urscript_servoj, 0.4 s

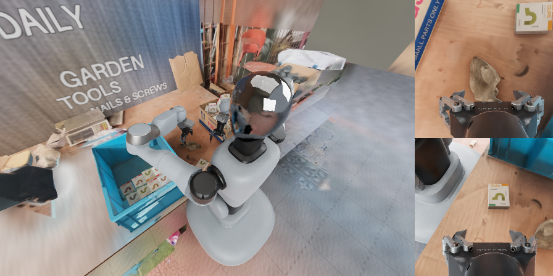R joints -129 -27 76 114 35 -8 -59, 326 -164 134, -17 40 -90, 92 39 0, 87. L joints 147 74 -100 -80 -11 -7 64, 513 -44 109, 2 -16 -99, -39 91 -16, 98. Camera -190 343 991, 52 -43 -74, -63 -77 0
servoj([-2.2521, -0.4690, 1.3323, 1.9878, 0.6188, -0.1445, -1.0245]) # right
rq_move(36) # right
servoj([2.5730, 1.2842, -1.7414, -1.3882, -0.1951, -0.1254, 1.1238]) # left
rq_move(10) # left

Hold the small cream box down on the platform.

rq_move(34) # right
servoj([2.5732, 1.2855, -1.7447, -1.3910, -0.1976, -0.1274, 1.1224]) # left
